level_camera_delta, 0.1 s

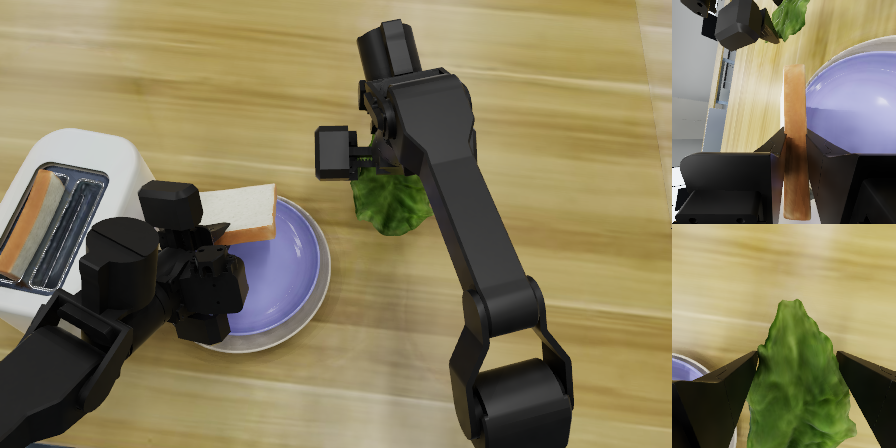R 67 637 403, -2 93 37, 100 1 3, 71. L -131 608 290, 40 51 76, 10 80 -59, 11. Camera 728, 0 89 45, 100 0 0

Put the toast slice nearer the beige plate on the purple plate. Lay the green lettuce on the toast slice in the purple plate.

R500500500500500500498 L506512499501500500499
